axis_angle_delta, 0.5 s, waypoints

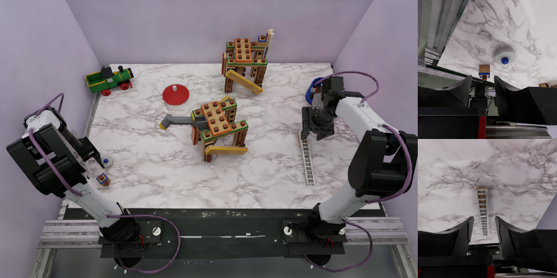R 331 -344 76, 26 -3 -97, -6 -100 2, 54. L 206 459 52, -15 -14 -98, 68 -73 0, 54. Camera -107 49 848, 48 -1 -88, -1 -100 0

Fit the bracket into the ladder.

right position: 1.5 0.0 -0.4; rotation: 0.08 -0.93 0.35 3.3; gripper: 5.4
left position: -0.5 -0.7 0.6; rotation: -0.67 0.68 0.29 3.5; gripper: 5.4
